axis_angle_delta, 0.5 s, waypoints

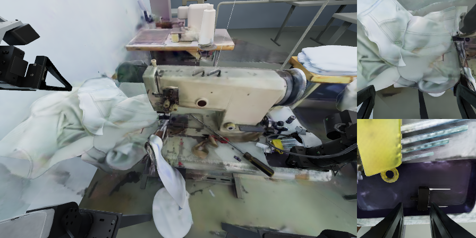R 240 -395 14, 12 0 -99, -6 -100 -1, 35. L 271 354 322, 49 -1 -87, 0 -100 1, 98. Camera 61 5 476, 62 9 -78, 9 -100 -5

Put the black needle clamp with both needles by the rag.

right position: 0.5 -0.1 -1.4; rotation: -0.59 -0.81 0.09 1.0; gripper: 3.6
left position: 0.0 0.0 0.0
